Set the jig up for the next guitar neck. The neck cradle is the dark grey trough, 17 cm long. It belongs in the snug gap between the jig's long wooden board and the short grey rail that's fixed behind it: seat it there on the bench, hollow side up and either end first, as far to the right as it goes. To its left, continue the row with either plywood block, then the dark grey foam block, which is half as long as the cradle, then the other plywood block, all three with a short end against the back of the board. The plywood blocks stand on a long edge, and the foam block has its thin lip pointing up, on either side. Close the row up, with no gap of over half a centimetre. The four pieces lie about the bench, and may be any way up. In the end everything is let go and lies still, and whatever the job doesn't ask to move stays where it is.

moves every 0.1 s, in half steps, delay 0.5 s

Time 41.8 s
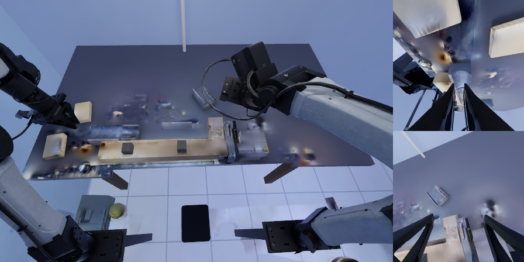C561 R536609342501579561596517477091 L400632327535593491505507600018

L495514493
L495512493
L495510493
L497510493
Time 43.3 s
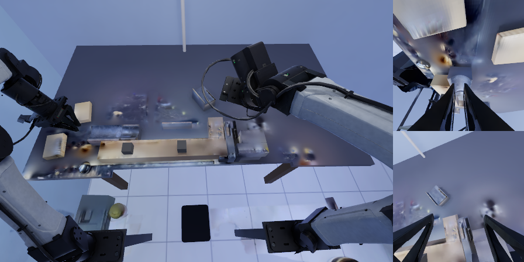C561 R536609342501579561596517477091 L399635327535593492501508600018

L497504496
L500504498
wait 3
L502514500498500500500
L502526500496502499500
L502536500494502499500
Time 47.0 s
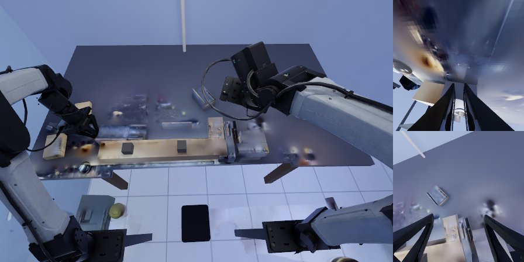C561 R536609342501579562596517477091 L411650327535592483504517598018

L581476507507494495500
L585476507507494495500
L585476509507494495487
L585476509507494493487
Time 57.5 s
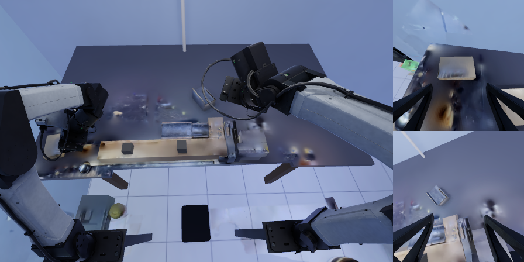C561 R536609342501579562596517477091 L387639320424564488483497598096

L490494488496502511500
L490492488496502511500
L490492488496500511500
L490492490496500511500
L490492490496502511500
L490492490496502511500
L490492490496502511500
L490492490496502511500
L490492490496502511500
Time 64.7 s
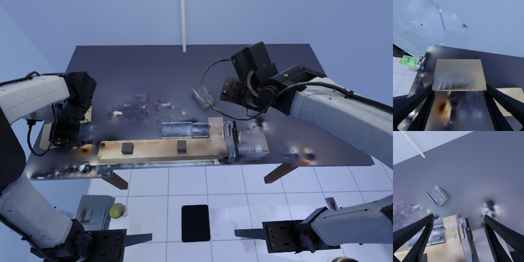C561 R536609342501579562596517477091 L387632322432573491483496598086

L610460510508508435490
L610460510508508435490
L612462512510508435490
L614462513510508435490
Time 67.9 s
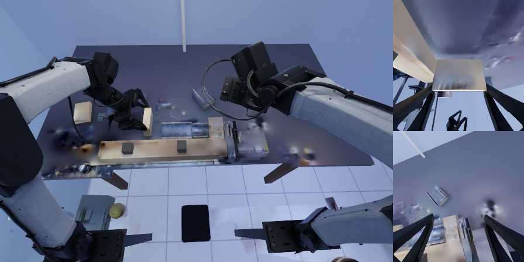C561 R536609342501579562596517477091 L457635336554584505496497600086

L526488499499500486490
L526488499499500486490
L526488499499500486490
L526488497499500486490
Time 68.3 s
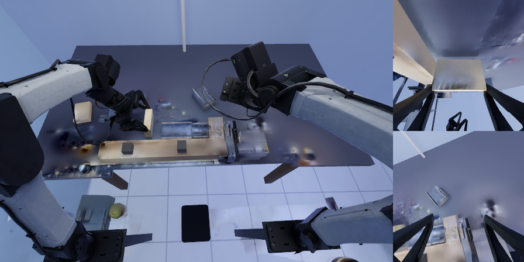C561 R536609342501579562596517477091 L458636336554584505496497600086

L526488497499500486490
L524490498500500488490
L520488498500500488490
L518488499500500490490
L518488499500500490490
L518488499500500490490
L518488499500502490490
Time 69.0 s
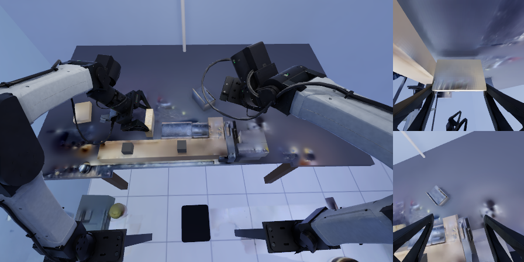C561 R536609342501579562596517477091 L458636336555584505495497600086

L518488499500502490490
L518488499500502490490
L518488499500502490490
L518488499500502490490
L516490499501500492490
L510492500
L504494501
L502496500
L500496500
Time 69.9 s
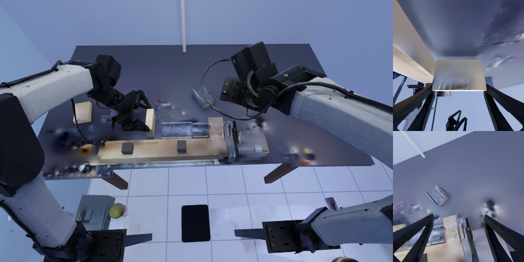C561 R536609342501579562596517477091 L459635336556583505495497600086

hold
L509508492496500499490
L517520483494500499490
L524526477492500499490
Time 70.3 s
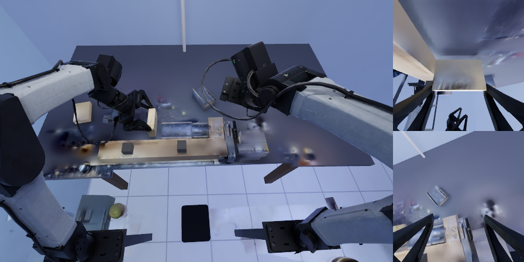C561 R536609342501579562596517477091 L461635336558581504496498600086

L526530475492500499490
L523518481
L519512484
L517504485
L517500481
L517498481
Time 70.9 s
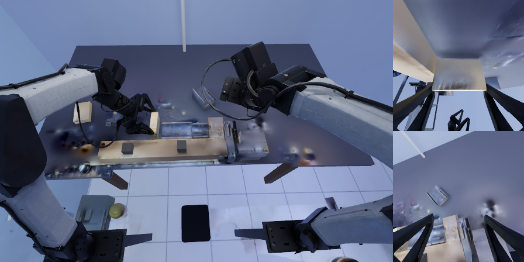C561 R536609342501579562596517477091 L463638333558581501497501600086

L515500483
L515504483
L515508483
L515508483
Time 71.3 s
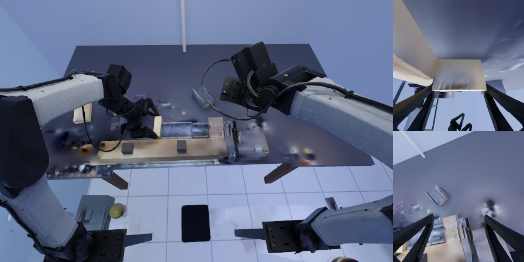C561 R536609342501579562596517477091 L466641331558581502496501600086

L515508483
L512506486498502500514
L506504491500502500512
L503502495502502500511
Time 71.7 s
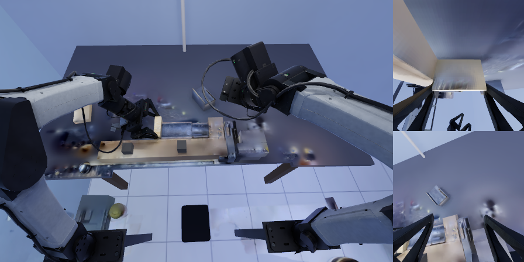C561 R536609342501579562596517477091 L466641331558581503495501600086

L495496505506502501500
L491494506
L493496505
L485476505
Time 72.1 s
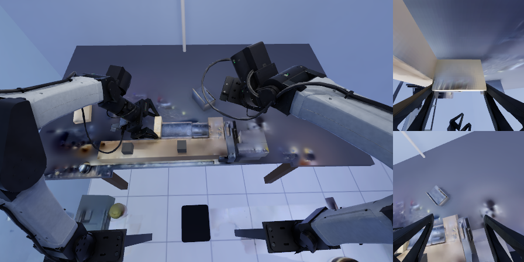C561 R536609342501579562596517477091 L466641331558581503495500600091

L478454504
L479440508511508502500
L482426512517514503500
L492432514525526505500
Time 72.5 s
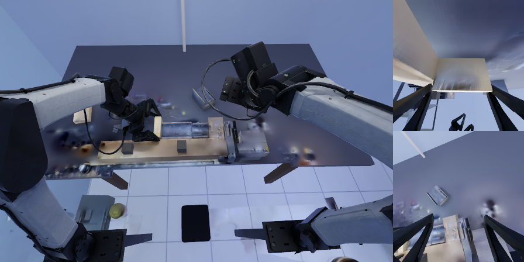C561 R536609342501579562596517477091 L467642330559581502496500600097

L498440513530536509500
L503454514535542512500
L503464514535544514500
L506476513535546516500
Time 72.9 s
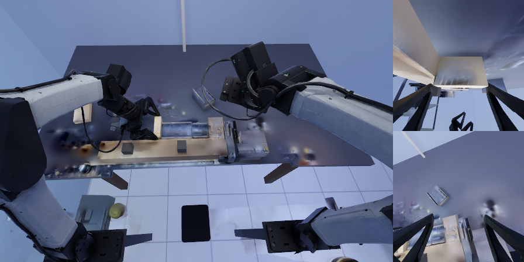C561 R536609342501579562596517477091 L466639331559581501498500600097

L507484515535546516500
L507492517535546516500
L506498519534546516500
L506498521536546518500
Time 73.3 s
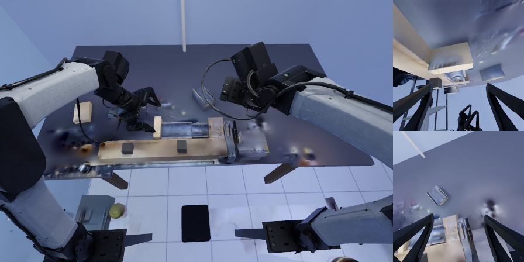C561 R536609342501579562596517477091 L467630335558581504513486598097

L507494525538546517500
L509494525538546517500
L509494527538546517500
L509496527538546517500
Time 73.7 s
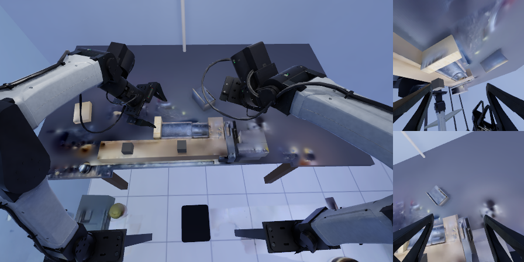C561 R536609342501579562596517477091 L471626337556582505535471589097

L509498527538548517500
L507496529540548517500
L510496531540548517500
L510496531540546517500
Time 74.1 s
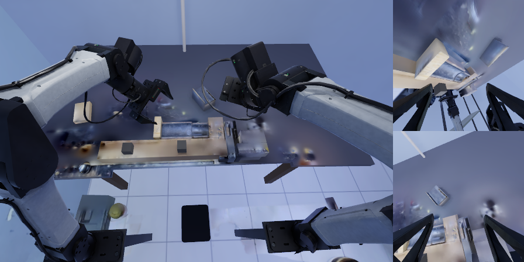C561 R536609342501579562596517477091 L474625340554584506554460574097

L512494532539546515500
L512494534541546515500
L513494538541546515500
L513494538544546516500
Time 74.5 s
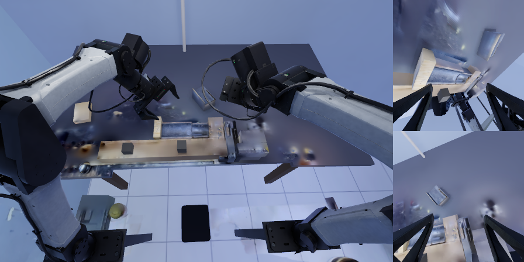C561 R536609342501579562596517477091 L478624343551585508571453553097

L516494542544548516500
L518494541545548514500
L518492543545548514500
L518494543545546514500
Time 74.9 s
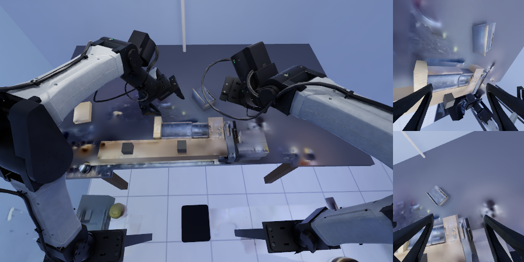C561 R536609342501579562596517477091 L482623345550586509582450528097

L521492547545546514500
L521492547547546514500
L521490549547548514500
L523490549547548514500
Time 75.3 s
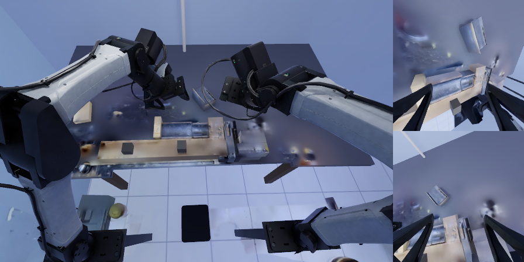C561 R536609342501579562596517477091 L486623347548587512587451501097

L524490551547548512500
L526492550547546512500
L525492548547546512500
L530492551547546512500
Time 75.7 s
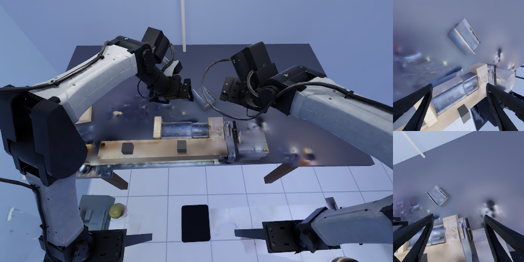C561 R536609342501579562596517477091 L490623350548587515586457474097

L532492553549548511500
L533494555549546511500
L534498553547546512500
L534500553543540510500
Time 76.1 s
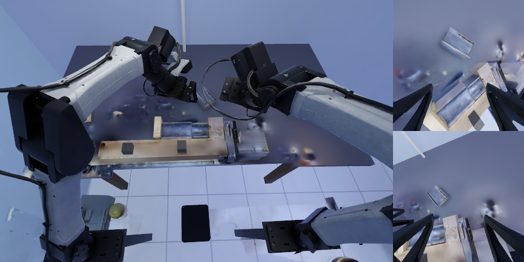C561 R536609342501579562596517477091 L494623353548586517579466449097

L532500551538532509500
L525500544532524506500
L518496539527518505500
L513494536523510504500
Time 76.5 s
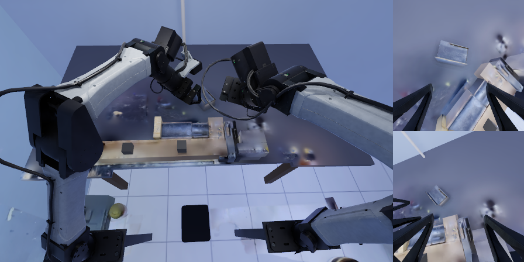C561 R536609342501579562596517477091 L500625357550584520565479428097

L513496536519506503500
L512498534516504501500
L514502532516502501500
L511504528514500501500
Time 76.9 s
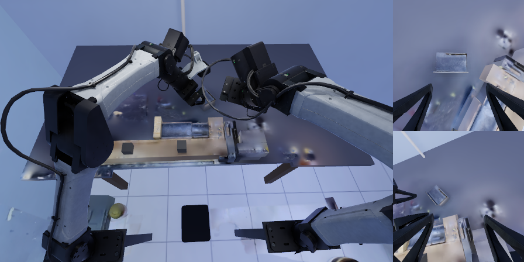C561 R536609342501579562596517477091 L504627360551584521553489416097

L509498527514500501500
L505496526513500502500
L503494526513500502500
L501492526513500502500
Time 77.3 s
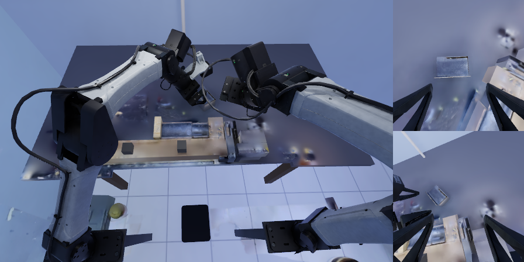C561 R536609342501579562596517477091 L506629362551583522550492414097

L500490524513500502500
L500490522513498502500
L500490522513498502500
L500490522513498502500
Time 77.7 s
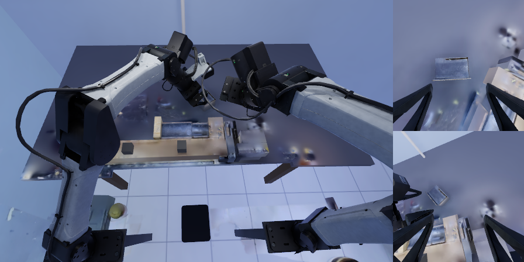C561 R536609342501579562596517477091 L507630362551583522550493414097

L500490522512500500500
L500490522512500500500
L500490522512500500500
L500490520510500500500
L500490520510500500500
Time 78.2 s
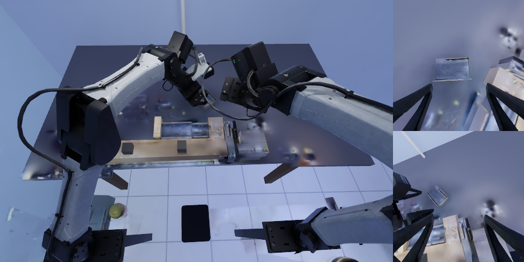C561 R536609342501579562596517477091 L507630362551583523550493413097

L499492518510498500500
L499492518510498500500
L499492518508498501500
L499494514509498502500
L499494514507498503500
L499494514507498503500
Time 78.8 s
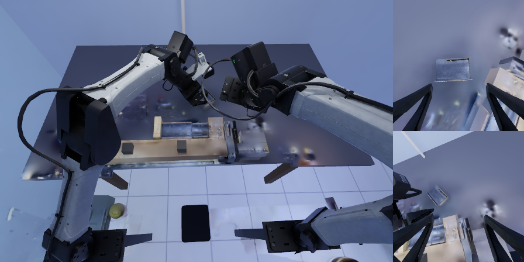C561 R536609342501579562596517477091 L507630363551583523549494413097

L499494514506498501500
L498494513506498501500
L498496513506500501500
L498496513506500501500
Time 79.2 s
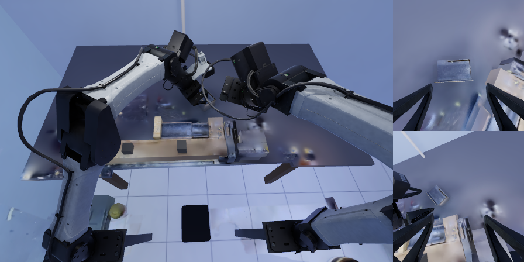C561 R536609342501579562596517477091 L507630363551582524549495413097

L498496513506498501500
L498496511
L499508514506496501500
L501522518507496503500
L502538520505494503500
L504552522505492503500
L508560519503492504500
L509556517502494502500
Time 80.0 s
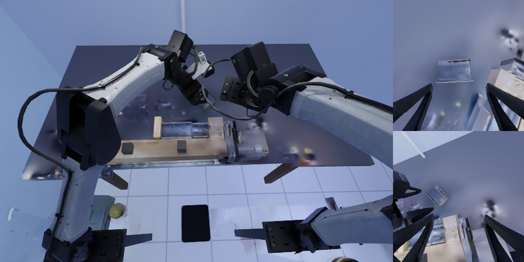C561 R536609342501579562596517477091 L508629364551582525550495413097

L509536517504496501500
L506538511
L505544507
L505550505
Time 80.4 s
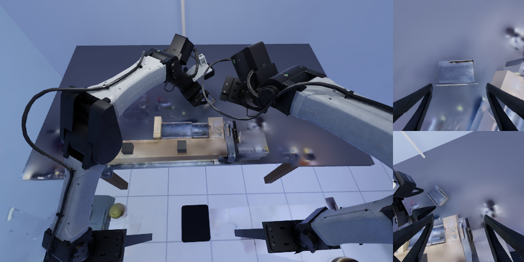C561 R536609342501579562596517477091 L508634365550582526550496414097

L505548503
L503534507
L504522511504496501500
L505520513504496499500
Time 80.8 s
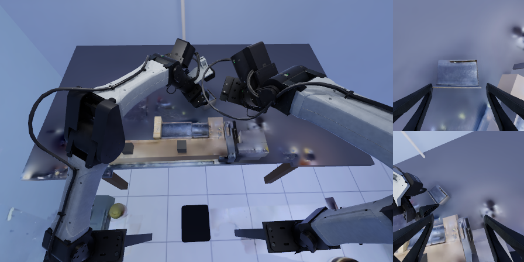C561 R536609342501579562596517477091 L509637367551581528551498414097

L504518511504496501500
L501516508
L499512506
L499510506
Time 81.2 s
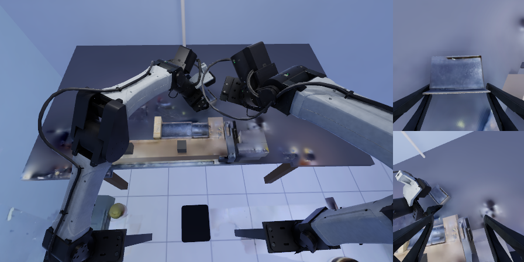C561 R536609342501579562596517477091 L510643366550583526551497414097

L499508508
L499508508
L499508506
L499508504
